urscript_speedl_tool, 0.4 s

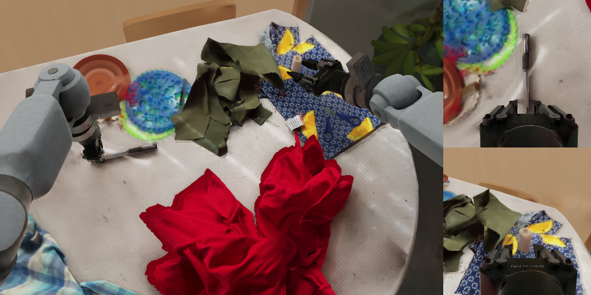R 173 1210 695, -58 57 58, 71 0 71, 37. L -265 1223 480, 6 100 2, 24 0 -97, 25. Camera 1236, 0 93 38, 100 0 0

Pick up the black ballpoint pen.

speedl(in_tool([0.000, 0.000, 0.000, 0.00, 0.00, 0.00]), a=5) # right
rq_move(160) # right
speedl(in_tool([0.001, -0.002, -0.004, 0.01, 0.00, 0.00]), a=5) # left
rq_move(255) # left
